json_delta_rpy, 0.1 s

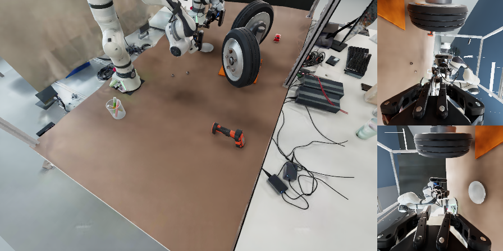R 284 -35 255, -10 99 -9, -5 -9 -99, 40. L 291 59 244, 9 -100 -3, 11 -2 99, 20. Camera 853 -1130 863, -29 48 -83, 87 50 -2

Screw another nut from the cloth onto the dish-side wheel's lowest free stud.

{"right": {"position": {"x": -1.4, "y": -10.0, "z": -2.6}, "rotation": {"roll": -2.1, "pitch": 0.7, "yaw": 1.3}, "grip": 0.46}, "left": {"position": {"x": 4.5, "y": 11.9, "z": -1.4}, "rotation": {"roll": -0.4, "pitch": 1.7, "yaw": 1.3}, "grip": 0.00}}
